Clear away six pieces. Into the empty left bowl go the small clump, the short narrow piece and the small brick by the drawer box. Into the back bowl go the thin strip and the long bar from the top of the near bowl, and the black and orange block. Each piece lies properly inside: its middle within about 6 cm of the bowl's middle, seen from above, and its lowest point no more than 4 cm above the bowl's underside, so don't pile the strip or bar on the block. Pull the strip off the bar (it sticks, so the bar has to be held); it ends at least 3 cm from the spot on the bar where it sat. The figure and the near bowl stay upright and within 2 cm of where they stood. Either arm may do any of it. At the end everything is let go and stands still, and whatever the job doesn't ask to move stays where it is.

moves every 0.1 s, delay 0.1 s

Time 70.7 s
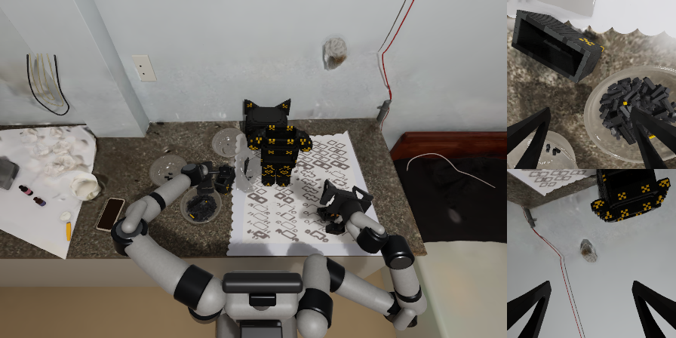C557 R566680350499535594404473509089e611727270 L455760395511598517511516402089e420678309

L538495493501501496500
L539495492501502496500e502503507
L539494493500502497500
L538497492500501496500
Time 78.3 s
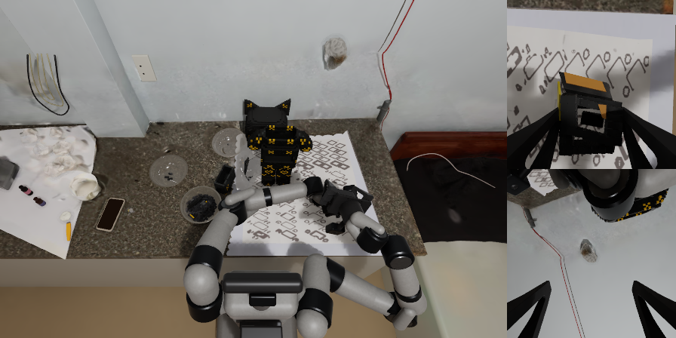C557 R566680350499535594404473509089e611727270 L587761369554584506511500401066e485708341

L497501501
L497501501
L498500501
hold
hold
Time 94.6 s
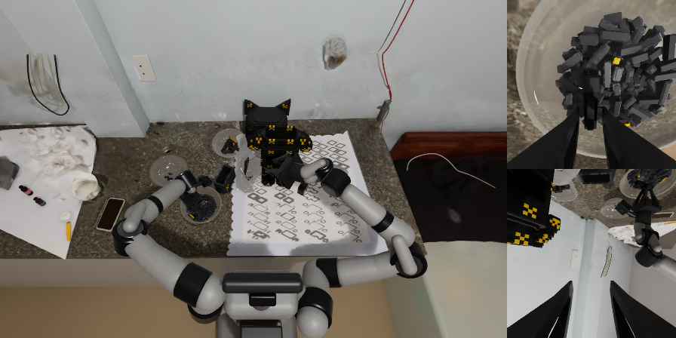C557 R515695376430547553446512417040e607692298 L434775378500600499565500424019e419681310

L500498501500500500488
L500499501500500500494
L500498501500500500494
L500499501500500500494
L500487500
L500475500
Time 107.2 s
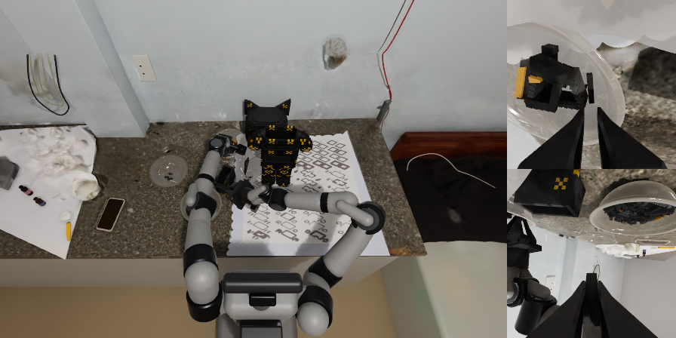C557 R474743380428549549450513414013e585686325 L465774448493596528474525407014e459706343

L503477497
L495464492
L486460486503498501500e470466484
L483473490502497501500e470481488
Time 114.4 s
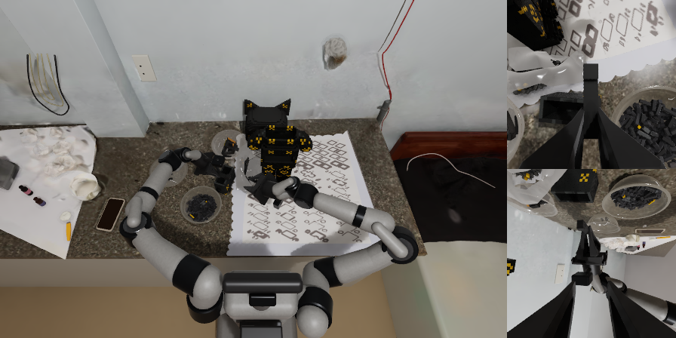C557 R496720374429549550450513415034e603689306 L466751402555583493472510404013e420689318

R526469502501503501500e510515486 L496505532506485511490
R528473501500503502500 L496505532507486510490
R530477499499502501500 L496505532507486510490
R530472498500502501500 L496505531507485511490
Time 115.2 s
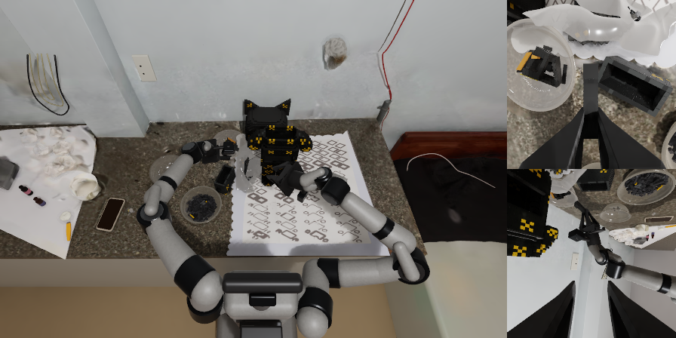C557 R518698372432546556440509420038e610697293 L461755429524592532512530405013e432689327

R532481492500519507512 L496508531510485507490
R531485489500519507508 L498510530510485506490
R532487488500519507512 L499510529510486505490
R533487488500519507508 L498509530511486505490
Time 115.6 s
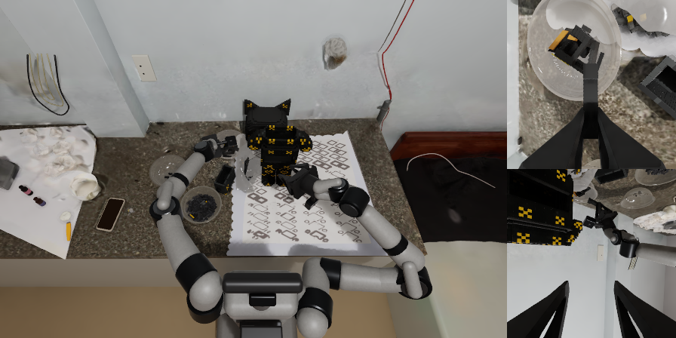C557 R528692369443541571423502436050e612704285 L459758440509588547526543414013e438692332

R533489486499519507511 L497509530512486504490
R533490485499519507508 L499511529512487502490e522525515
R534491484499518506511 L499512528513487502490e526526515
R534493484499518506508 L498514527512487502490
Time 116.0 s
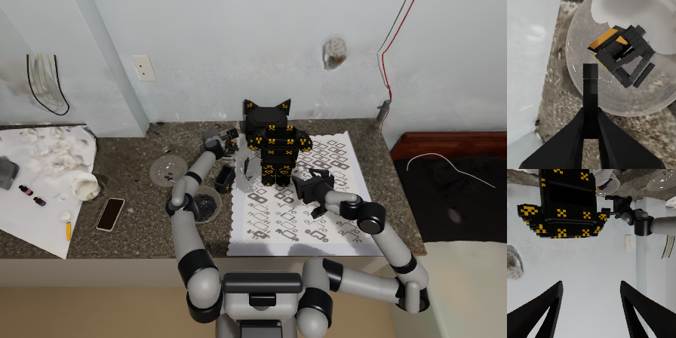C557 R541686363459536584409493459064e613713278 L456758454494577564539561431013e448700339

R535493484499519507511 L500519522510489502490
R535491485500520508508 L505522518508492501490
R535489485500519509511 L510527509504497500490
R536490485499519509508 L511534500
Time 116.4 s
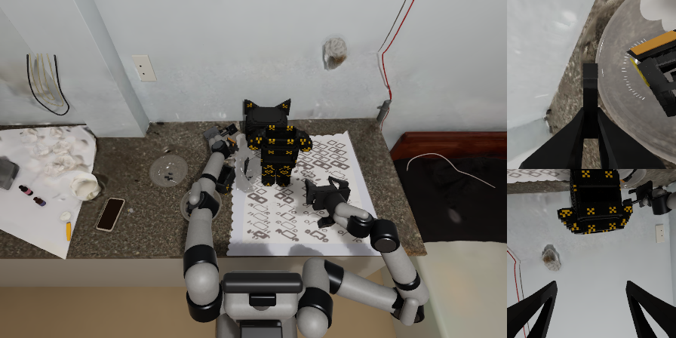C557 R553684356479535591403486483077e612721272 L453762463480566572547572448013e461708344

R536490485499519509511 L506531497
R534491485499519508508e497515498 L503521499
R522494491500511505505e498510502 L505509500500501499514
R507495495502504501500 L507504500500501499509
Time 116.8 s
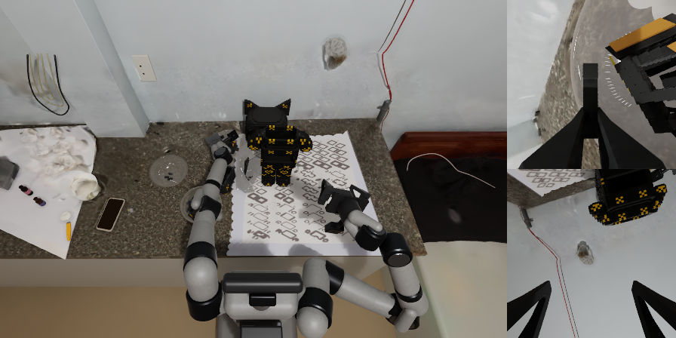C557 R566680351498535594404475508088e611726269 L453772462479566572547571448014e462715344

L505501500500501500507
hold
hold
hold
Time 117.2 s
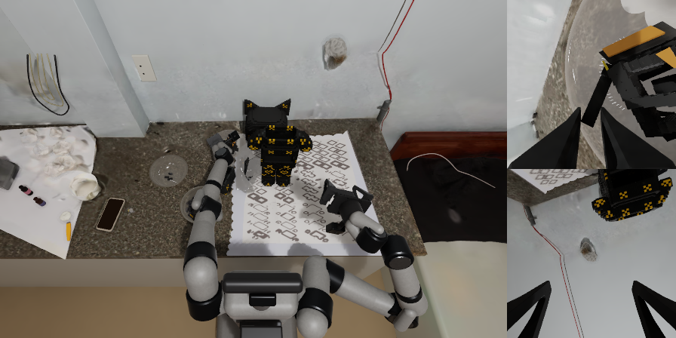C557 R567679350500534594404475509088e611726270 L454772462480567572547571447022e463715344

L502490497
L503481493
L495468493
L486463494e476476493
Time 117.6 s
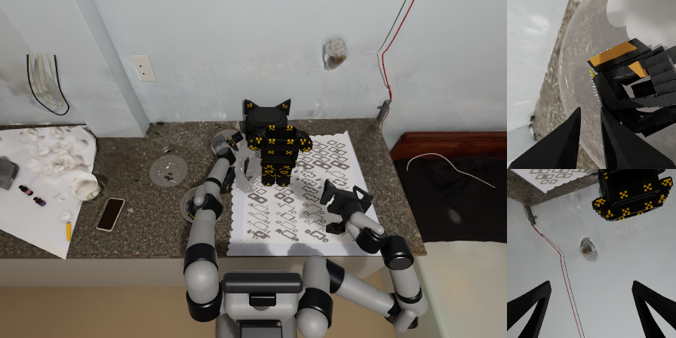C557 R567679350500534594404474509088e611727269 L459768460483567572546570446022e461709343

L484469493e470486493
L487482493
Re500502506 L488490492499498501524
Re501502506 L492492491499499500524
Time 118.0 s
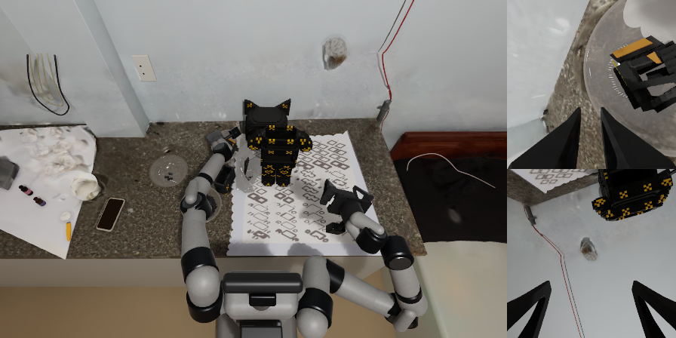C557 R567680350499535594404474509088e610727270 L456760457482567572547571446031e454703341

R501498500 L494491492500499500514
L491492493
L492494493
L493495493
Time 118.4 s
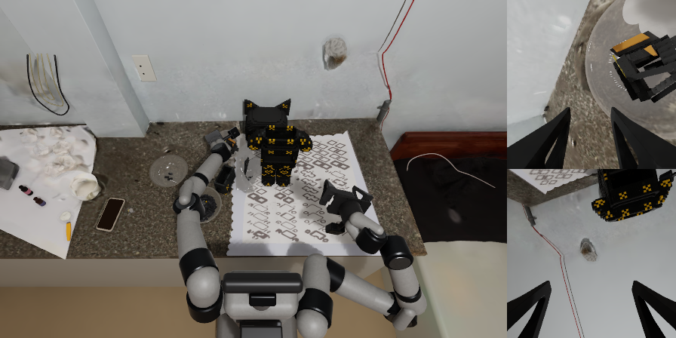C557 R566680350500534594404474509088e611727270 L456757455482567572547570447045e450701339

L494495494
L493495494
L494496495
L495497497
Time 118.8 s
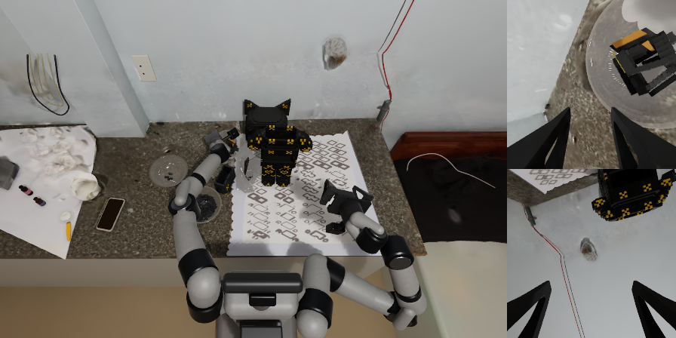C557 R567680350500534594404474509088e611727271 L455756453482567572547570447045e447700338

L495499498
L496500499
L497500499
L496500499
L497500499
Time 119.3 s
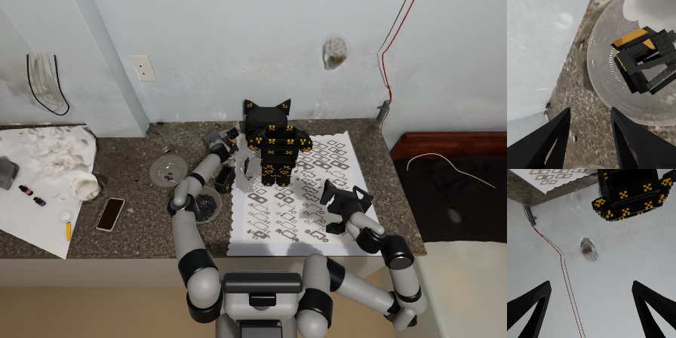C557 R567680350500534594404474509088e611727271 L455756453482567572547571447045e447700338

L497500499
L498500499
hold
hold
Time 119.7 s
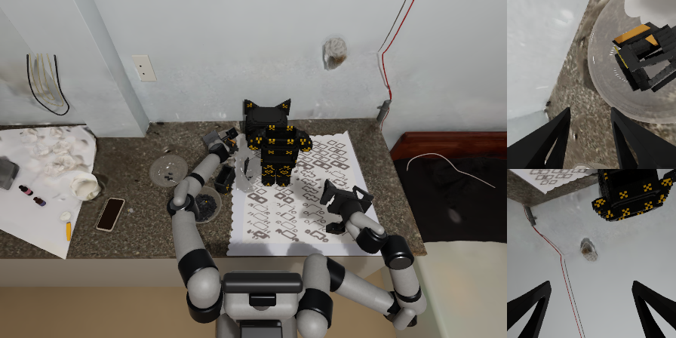C557 R567680350500534594404474509088e611727271 L454756452481567572547571447045e446700338

hold
hold
hold
hold
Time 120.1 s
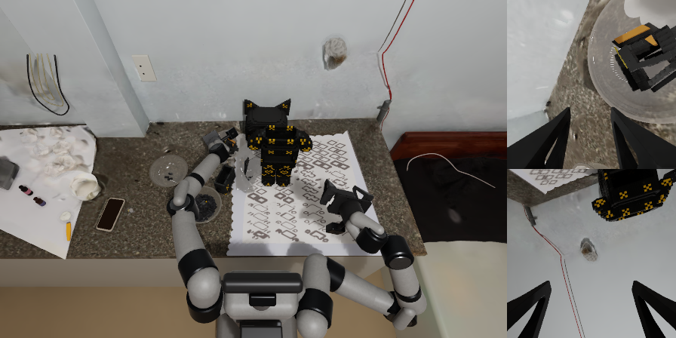C557 R567680350500534594404474509088e611727271 L454756452481567572547571447045e446700338

hold
hold
hold
hold
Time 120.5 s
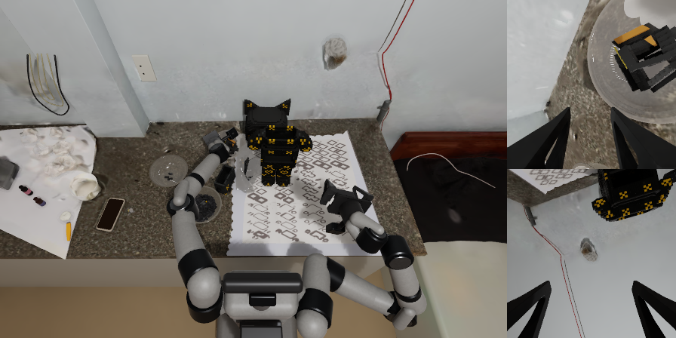C557 R567680350500534594404474509088e611727271 L454756452481567572547570447045e446700338

hold
hold
hold
hold
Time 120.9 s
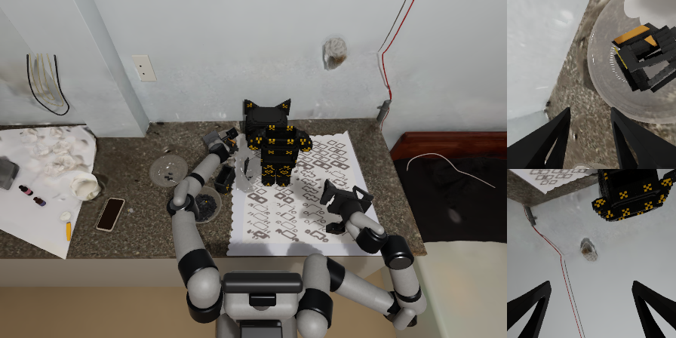C557 R567680350500534594404474509088e611727271 L454756452481567572547570447045e446700338

done
